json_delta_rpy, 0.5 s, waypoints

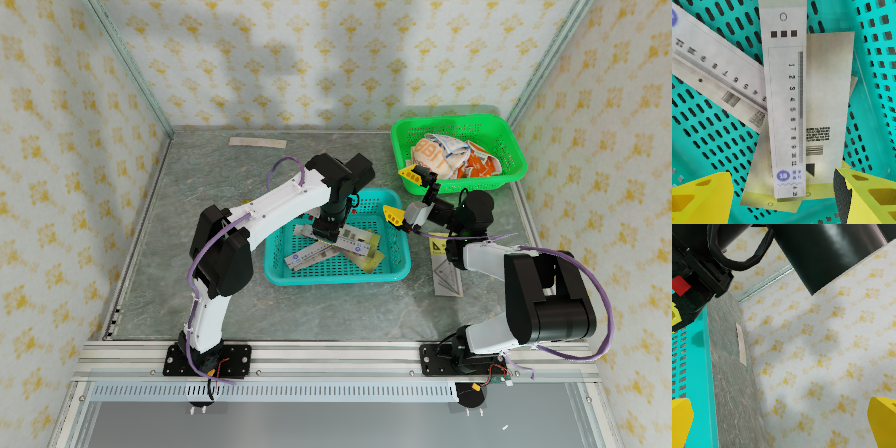R 340 -141 216, 48 88 5, 42 -28 86, 93. L 302 8 118, 12 2 -99, 93 -35 10, 50. Camera -112 3 855, 50 -1 -87, 0 -100 0

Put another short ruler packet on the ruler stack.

{"right": {"position": {"x": -0.1, "y": 0.0, "z": 0.0}}, "left": {"position": {"x": 2.6, "y": -22.0, "z": -75.4}, "rotation": {"roll": -10.4, "pitch": 7.8, "yaw": -1.9}, "grip": 0.53}}
